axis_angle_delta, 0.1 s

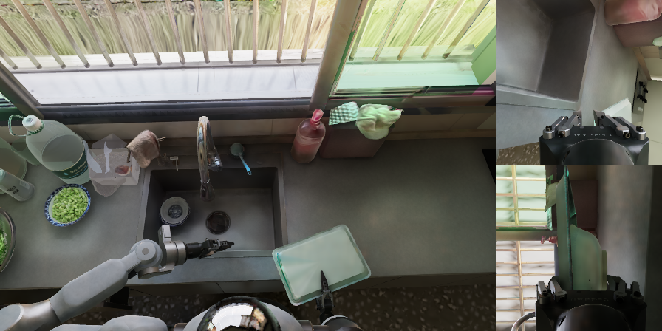R 195 -265 99, 100 4 -3, -3 1 -100, 70. L 295 47 151, 23 -81 -54, 18 -51 84, 20. Camera 44 -14 1270, 45 -1 -90, -2 -100 0

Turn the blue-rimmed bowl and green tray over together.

right position: 2.2 -1.3 5.5; rotation: -0.08 -0.45 0.89 4.4; gripper: 3.1
left position: 0.0 0.0 0.0; rotation: 0.07 0.52 -0.85 0.1; gripper: 2.2
